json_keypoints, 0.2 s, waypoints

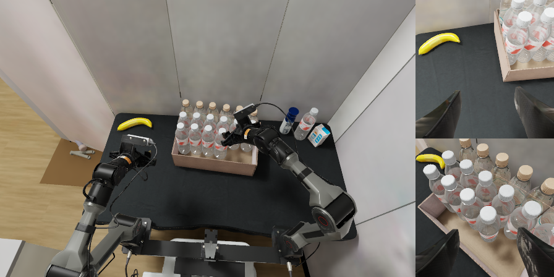R 344 -58 299, 57 43 -70, 59 -81 -1, 62. L 236 277 289, 70 -9 -71, -14 -99 -1, 61. Camera -163 2 1057, 53 4 -85, 6 -100 0
{"right": {"points": [275.5, -109.0, 382.8, 320.3, -24.9, 299.3, 368.2, -90.9, 298.2]}, "left": {"points": [152.4, 288.2, 373.8, 230.5, 237.3, 288.1, 241.9, 317.6, 289.1]}}

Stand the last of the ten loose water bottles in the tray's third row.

{"done": true}
